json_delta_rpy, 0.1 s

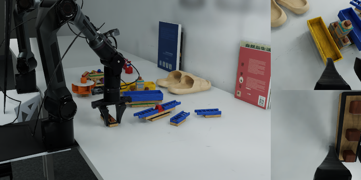R 192 -246 16, 1 -1 -100, 100 -3 1, 40. L 340 51 157, 48 -47 -74, -65 -76 5, 38. Camera -200 -1169 451, 44 84 -30, 89 -46 1

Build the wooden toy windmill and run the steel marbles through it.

{"right": {"position": {"x": 5.0, "y": 0.1, "z": 8.5}, "rotation": {"roll": 0.0, "pitch": -0.1, "yaw": -1.5}, "grip": 0.39}}
